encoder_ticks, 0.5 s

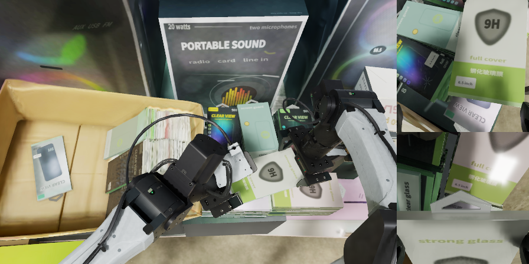R joints -6 98 84 -81 -12 69, 289 -222 876, -7 22 -97, -97 -26 1, 96. L joints -45 77 66 -37 5 22, 255 -45 942, 41 -53 -74, -89 -42 -19, 98. Camera 48 23 1537, 47 -3 -88, -5 -100 0
1982,3167,3005,1123,1906,2828,96,1536,2925,2798,1626,2101,2296,98

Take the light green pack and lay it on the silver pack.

1982,3167,3005,1123,1906,2828,83,1455,3062,2864,1713,2136,2321,98
